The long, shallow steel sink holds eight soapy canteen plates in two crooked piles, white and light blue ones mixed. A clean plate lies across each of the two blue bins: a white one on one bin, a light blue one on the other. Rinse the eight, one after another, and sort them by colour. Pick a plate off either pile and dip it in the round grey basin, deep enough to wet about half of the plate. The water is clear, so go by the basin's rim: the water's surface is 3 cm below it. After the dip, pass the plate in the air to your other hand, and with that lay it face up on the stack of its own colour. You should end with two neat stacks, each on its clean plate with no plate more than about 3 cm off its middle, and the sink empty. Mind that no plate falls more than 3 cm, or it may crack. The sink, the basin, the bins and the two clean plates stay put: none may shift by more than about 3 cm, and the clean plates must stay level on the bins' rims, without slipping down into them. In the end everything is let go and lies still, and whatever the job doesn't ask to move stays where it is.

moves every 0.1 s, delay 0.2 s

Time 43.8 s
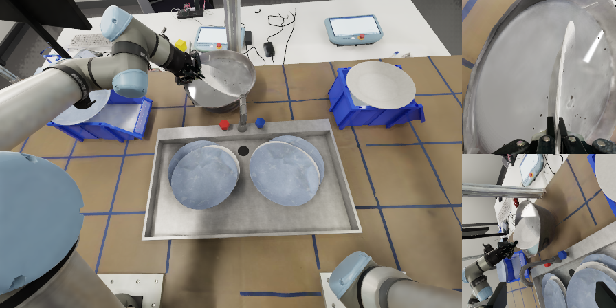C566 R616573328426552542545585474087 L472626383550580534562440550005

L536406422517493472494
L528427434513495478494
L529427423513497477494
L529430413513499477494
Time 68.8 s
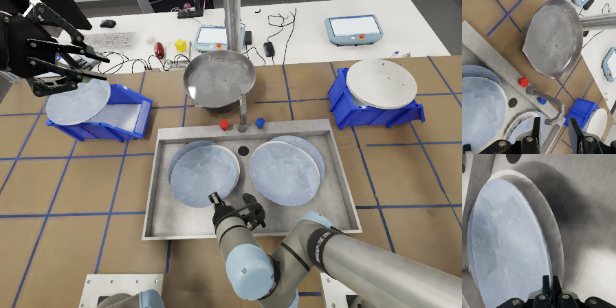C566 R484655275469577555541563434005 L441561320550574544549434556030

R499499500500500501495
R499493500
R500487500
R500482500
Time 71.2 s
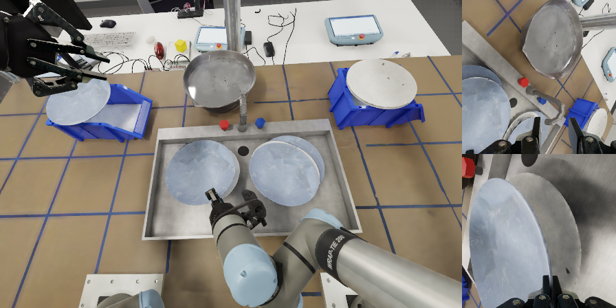C566 R483645277468577555540564434005 L441561320550574544549434556030

R477444589496506499495
R480430601496507499495
R487442581497506499495
R493433584496506499495
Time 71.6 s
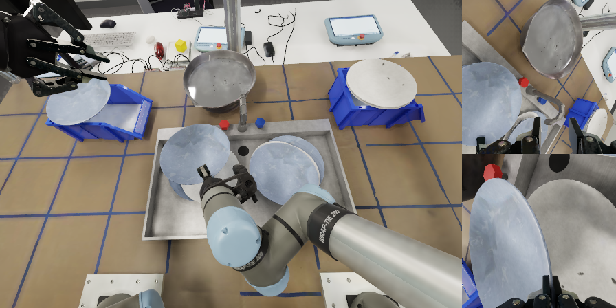C566 R477634295471579555538562431005 L441561320550574544549434556030

R499424585496506500495
R506412588496507500495
R512404587496507500495
R512425566497506500495
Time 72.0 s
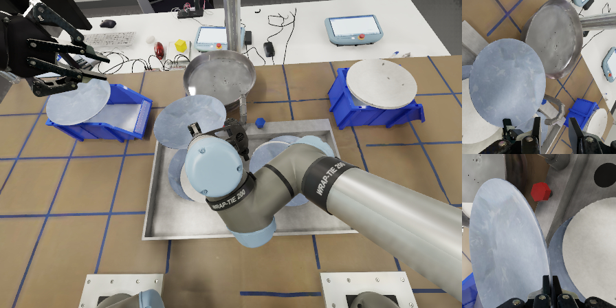C566 R475617315474580554535560428005 L441561320550574544549434556030

R516427558497506500495
R518433548497505500495
R519439541497505500495
R517451532497503500495
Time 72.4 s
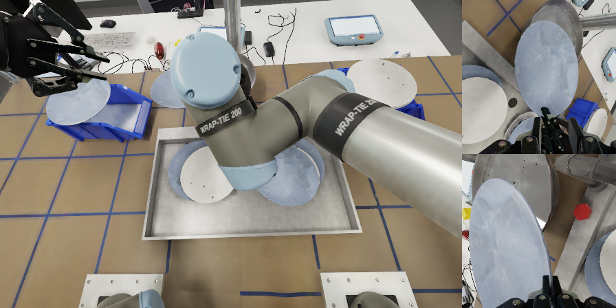C566 R478597332477581553531558424005 L441561320550574544549434556030

R512467521498502500495
R508481513
R504491507
R502497504
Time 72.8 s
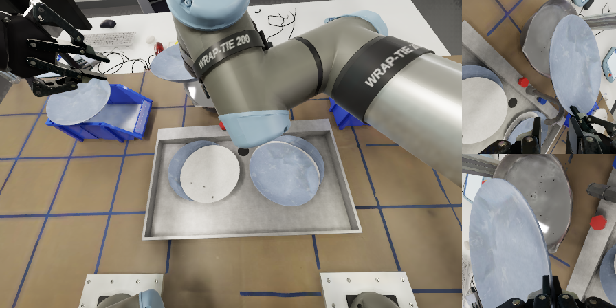C566 R482586339478582552529557423005 L441561320550574544549434556030

R501500502
R500502501
R500502501
R500502501
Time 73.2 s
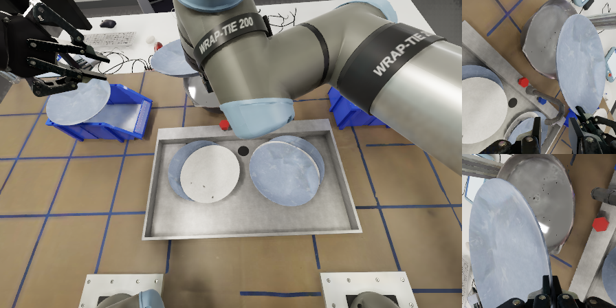C566 R482585340479583552528556422005 L442561320550574544549434556030

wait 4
R500504505499500499495
R500516518495501498495
R501534537489501496495
R504556557483502494495
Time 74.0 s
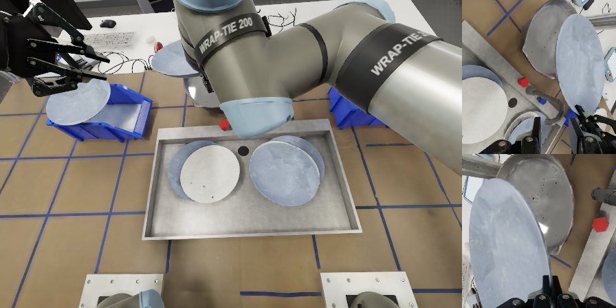C566 R482586341479583551529556422005 L442561320550574544549434556030

R509577572477502492495
R515594580473502491495
R514577563478502493495
R519583560477502494495
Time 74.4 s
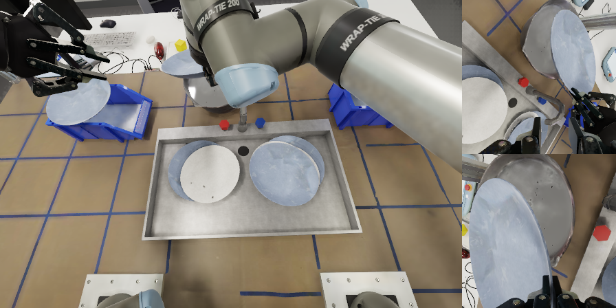C566 R483599355484591539530542414005 L442561320550574544549434556030

R522583552477503495495
R524580546478503496495
R521567536482502497495
R516547524488502498495
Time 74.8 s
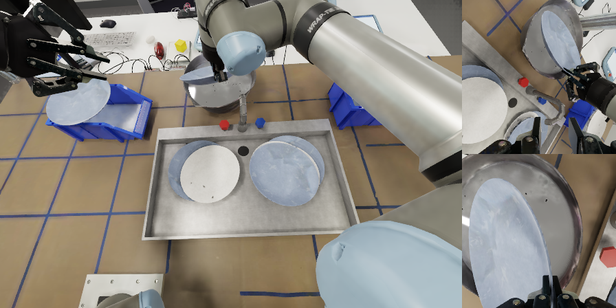C566 R488619369490597521530523407005 L442561320550574544549434556030

R510529513493501499495
R505515507496500499495
R502508503
R501503501
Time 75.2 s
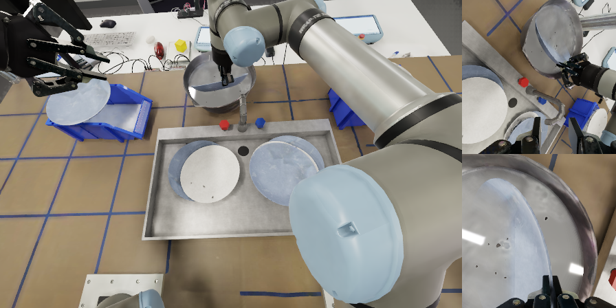C566 R491630375492599511529513405005 L442561320550574544549434556030

hold
hold
hold
hold
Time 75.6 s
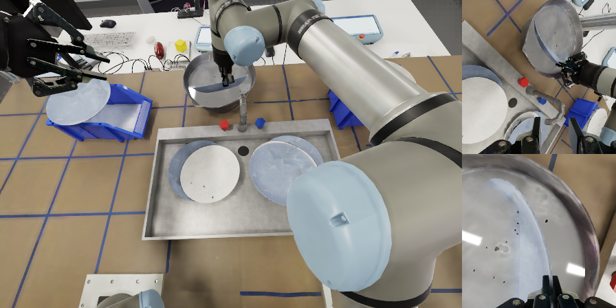C566 R491631375492599510529512405005 L442561320550574544549434556030

R499495498501500502495
R497483494503497505495
R495464486506493510495
R492439476510488515495
R491418463514483520495
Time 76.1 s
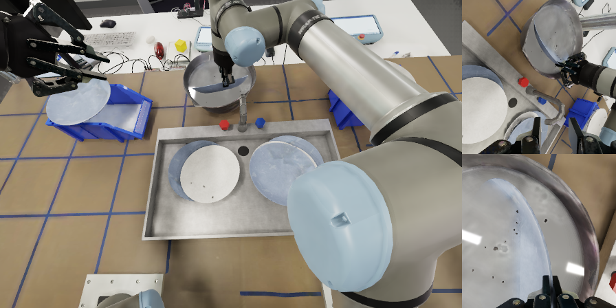C566 R491630375490599511530513406005 L442561320550574544549434556030

R490402449519479524495
R490392434523476526495
R493414444519480520495
R494414435522479520495
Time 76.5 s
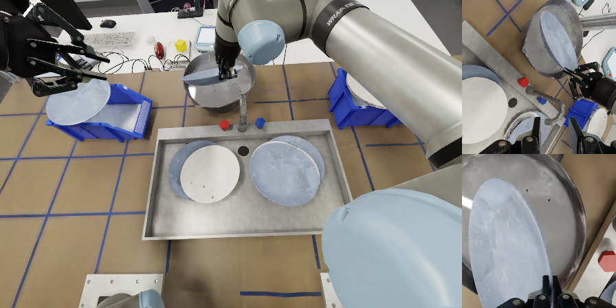C566 R489611366471594519540530413005 L442561320550574544549434556030

R496417427523478519495
R497417417526477520495
R498422413526477519495
R500434419524480516495
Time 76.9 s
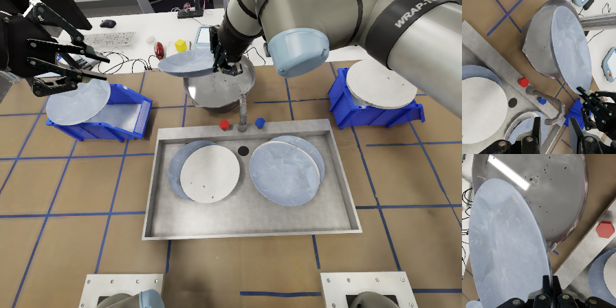C566 R487590350452583528547552429005 L442561320550574544549434556030

R500451435519484512495
R501468456513490507495
R500481473508494504495
R500489486504497502495
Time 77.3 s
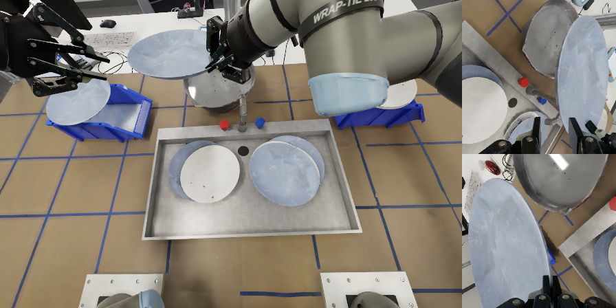C566 R487575332437570533549569447005 L442561320550574544549434556030

R500494492502498501495
R500496496
R500498497
R500498498
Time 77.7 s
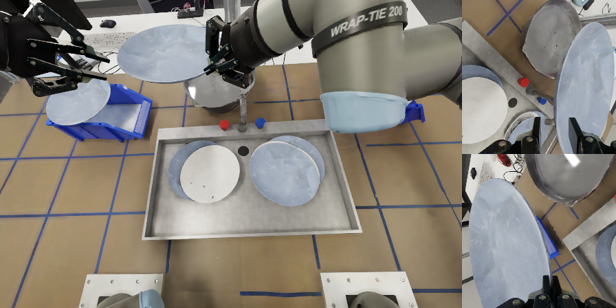C566 R487573329435568534550572451005 L442561320550574544549434556030

hold
hold
hold
hold
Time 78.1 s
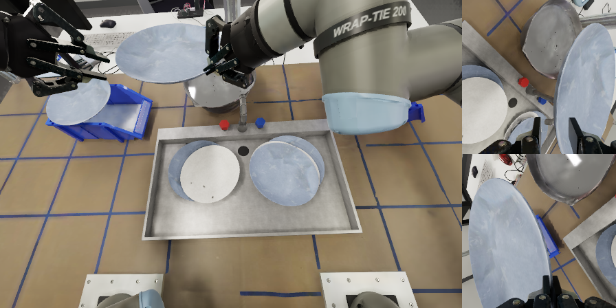C566 R487573329435568534550572452005 L442561320550574544549434556030

hold
L503504503
L507508506
L510512508
L512515510
L513517511
L514518511500500501500
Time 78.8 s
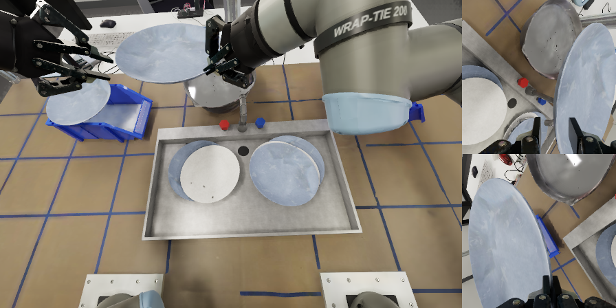C566 R487573328435568534550572452005 L443563321550574544549434556030

L512516510
L510513508
L508511506
L506508505500500501469
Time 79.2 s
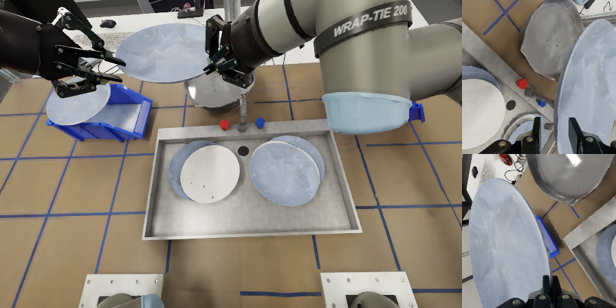C566 R487573329435568534550572452005 L446567324550575544549434556030

L505507504500500501469
L503505503500500500469
L502503502
L501502501500500500476
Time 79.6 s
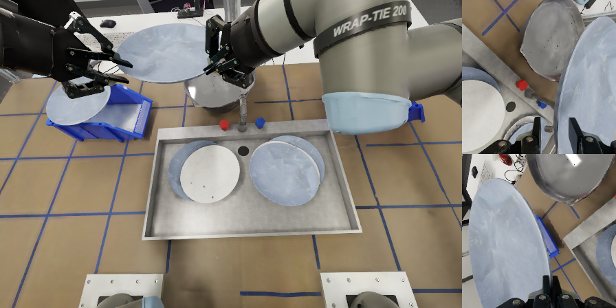C566 R487573329435568534550572451005 L447568325549575544550434556023

L501501500500500500492
L501501500500500500495
L501501500500500500495
R500498500500500500526 L501499500500500500495
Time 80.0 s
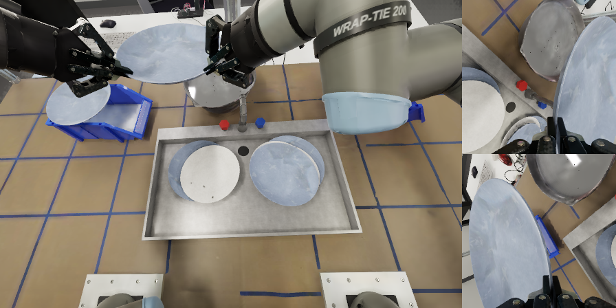C566 R487573329435568534550572451005 L448569325549575544550434557005

R500497500500500500526 L501497500
R500497500500500500526 L501497500
R500497500500500500526 L500497500
R501492499500500500516 L498493501
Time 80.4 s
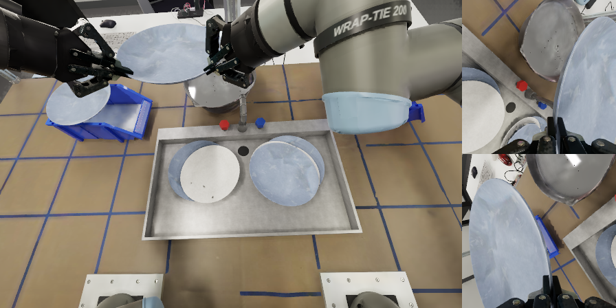C566 R487572329435568534550572451015 L448569325549575544550434557005

R503487498 L497491501
R504482498 L495488502
R505478497 L494487503
R505478498 L494487503
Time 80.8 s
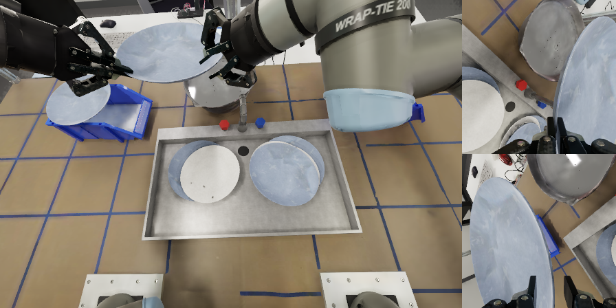C566 R488571328435568534550572451031 L448568325549575544550434557005

R505477498 L494487503
R506477497 L494486503
R506476497 L494486503
R506475497 L494485503
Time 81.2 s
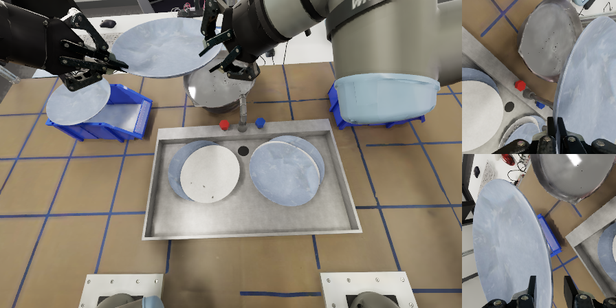C566 R489566328435568534550572451031 L447565326549575544550434557005

R506477497 L495486502
R504482498 L496489502
R503488499 L497492501
R502493499 L498495501
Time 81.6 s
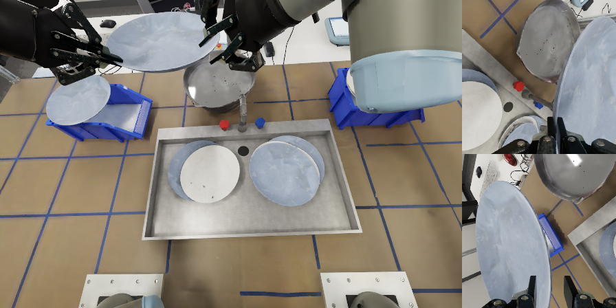C566 R490560327435568534550572451031 L445562326549575544550434557005

R502496500 L498497500
R501498500 L499498500
L499498500
hold
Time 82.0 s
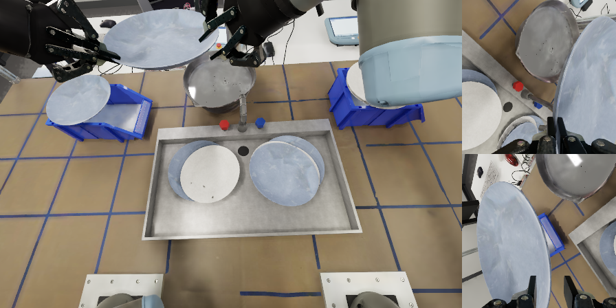C566 R490559327435568534550572451031 L445561326549575544550434557005

hold
hold
hold
hold
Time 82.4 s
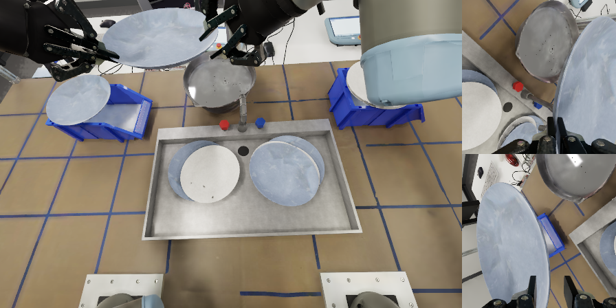C566 R490558327435568534550572452031 L445561326549575544550434557005

L495502504
L482508513500501501495
L460518528500502502495
L433531543499503502495
L404544556499504503495
L417538546499503502495
L396548550500504502495
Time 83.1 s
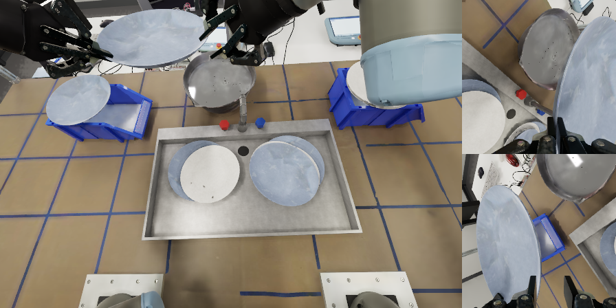C566 R490558327435568534550572452031 L434565334549576543552435556005

L375559549500504501495
L396549538500504501495
L375561536501504500495
L406546524501503500495
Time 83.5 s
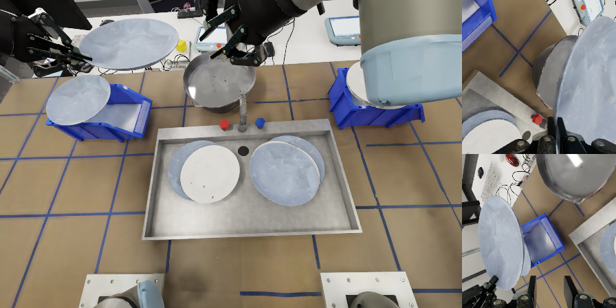C566 R490558327435568534550572452031 L408577346549577541555436554005

L385558521502503499495
L412545514
L390558511503503499495
L375568504504503499495
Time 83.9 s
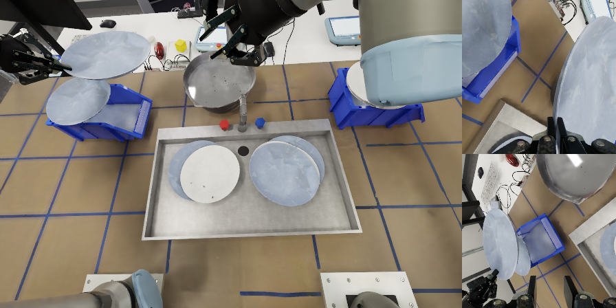C566 R490558327435568534550572452031 L383589352550576541556435552005

L397557501503502499495
L390563495504502498495
L395562490504502498495
L402559487505502498495
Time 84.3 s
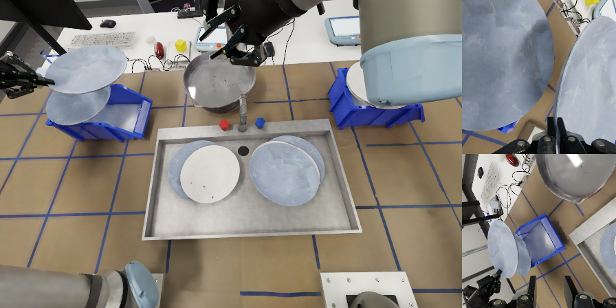C566 R490559327435568534550572451031 L357603353552575542557433549005

L421549487504501498495
L446534490503501499495
L468521493
L484512496
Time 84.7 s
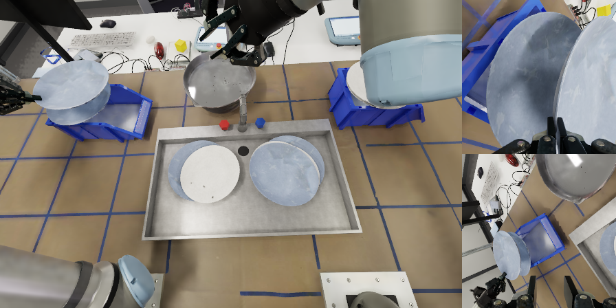C566 R490559327435568534550572451031 L335616350553572544556431546005

L492506498
L497504499
L499502500
hold
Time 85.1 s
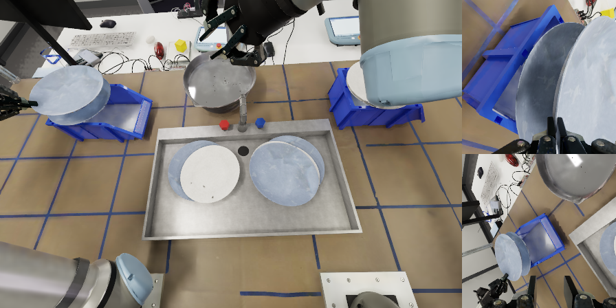C566 R490559327435568534550572451031 L331618349553572544556430545005

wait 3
L502505501
L503511502
L503517502
L503522503
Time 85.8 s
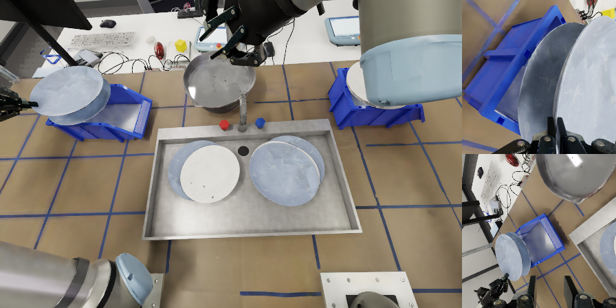C566 R490559327435568534550572451031 L331619349554572544556430545005

L503521502
L502518502
L502514501
L501511501500500500514
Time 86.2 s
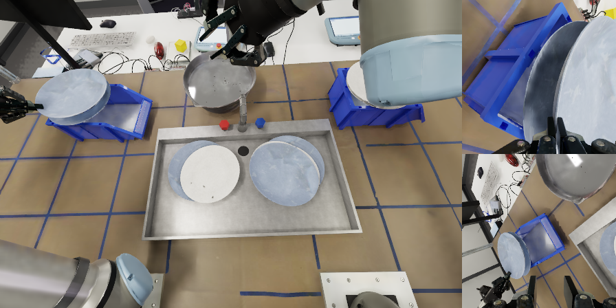C566 R490559327435568534550572451031 L331624350554572544556430545005

L501508500500500500509
L500506500500500500509
L500504500500500500509
L500503500500500500507
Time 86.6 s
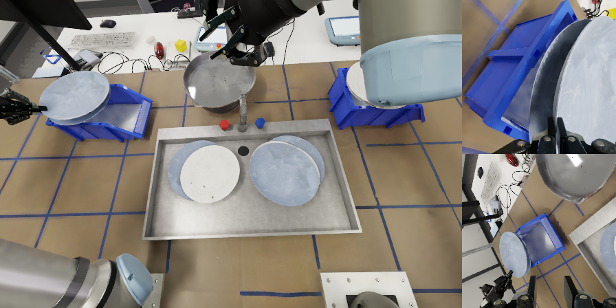C566 R490559327435568534550572451031 L332626350554572544556430545006

L500502500
L496500496
L492498493
L489496490
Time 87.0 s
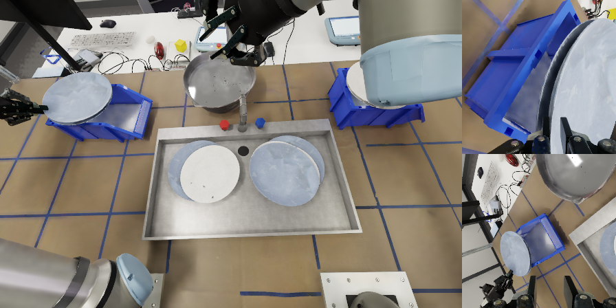C566 R490559327435568534550572451031 L332626350554572544556430545013

L486495488
L486493489
L487493490
L488489491500500500517
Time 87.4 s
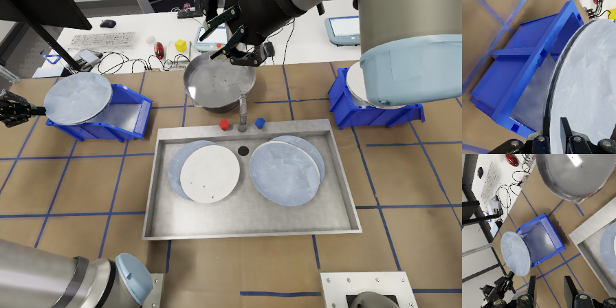C566 R490559327435568534550572451031 L329626348554572544556430545013

L489485491500500500517
L489481491500500500517
L489479491500500500517
L489477491500500501511
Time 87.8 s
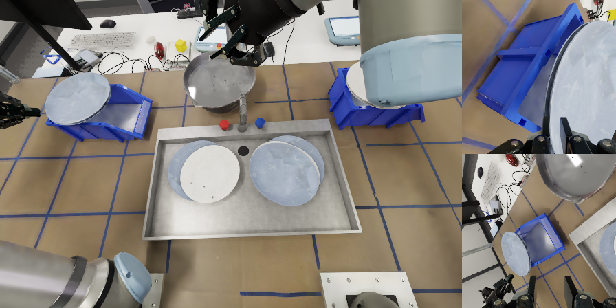C566 R490559327435568534550572451031 L327624346554572544556430545020

L490479492
L493484494
L495489496
L497493498
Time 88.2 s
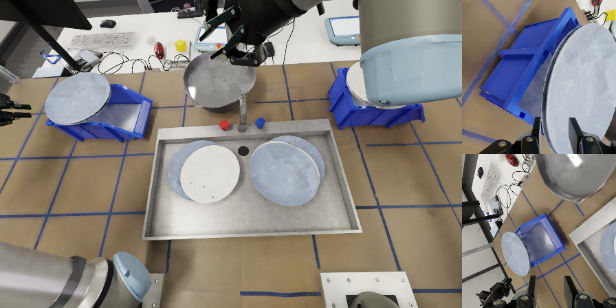C566 R490559327435568534550572451031 L324619344554572544556430545030

L498495499
L499496499
L499497500
hold
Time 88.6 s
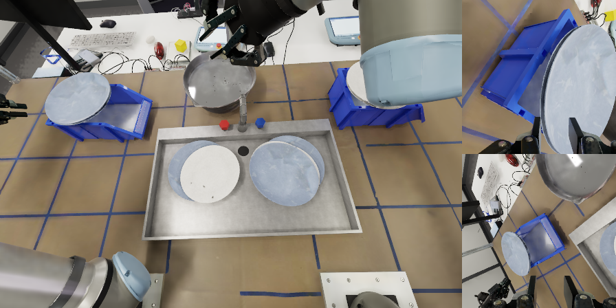C566 R490559327435568534550572451031 L324618344554572544556431545030

hold
hold
hold
hold
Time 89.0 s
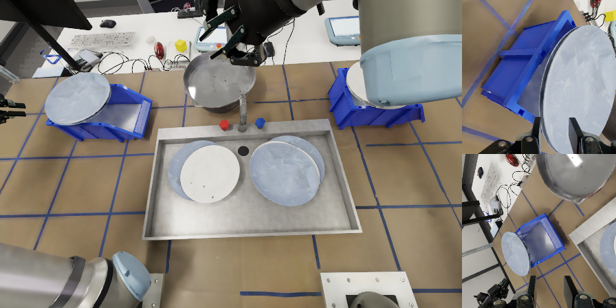C566 R490559327435568534550572452031 L323617344553572544556431545030

hold
R500503499500501500500
R500513497498504499500
R500527493496507498500
R501546488494512497500
R502563482491516496500
R505579476490521495500
R508593468489526494500
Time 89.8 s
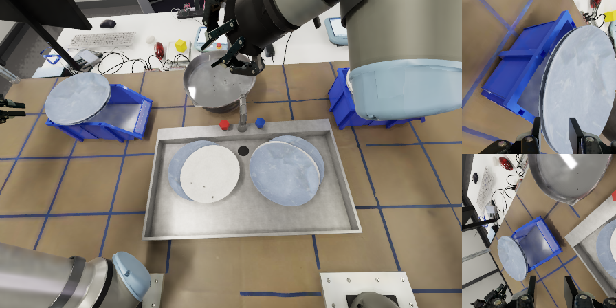C566 R490566326438570536547569446031 L323617344553572544556431545030

R513603460489531494500
R519609451489534494500
R526611443491537495500
R534609435493539496500
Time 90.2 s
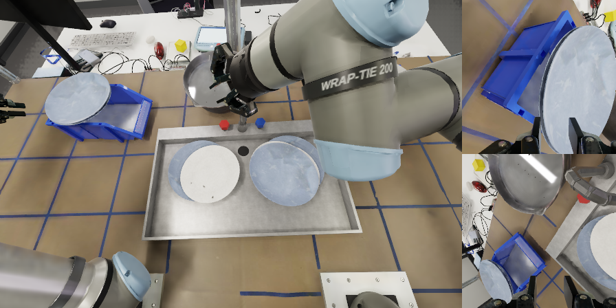C566 R492589318451577541537561430031 L323617344553572544556431545030

R529582447495531497500
R535577443497532498500
R541573439499532500500
R549572432501535500500
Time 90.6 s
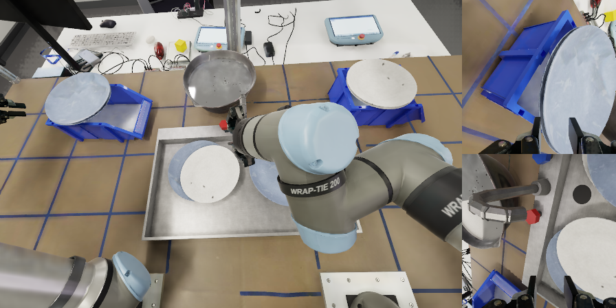C566 R499613304467581549516556419031 L324617344553572544556431545030

R557569427503536502500
R562562426505536502500
R563552428507534503500
R561542434508530504500
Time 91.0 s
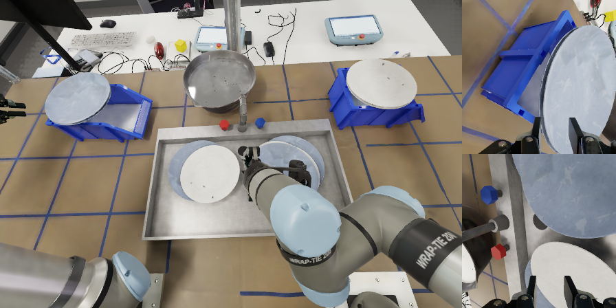C566 R511630289482580557492556418031 L324617344553572544556431545030

R556532442508526504500
R548523453507521504500
R536515465505515503500
R524509477503509502500
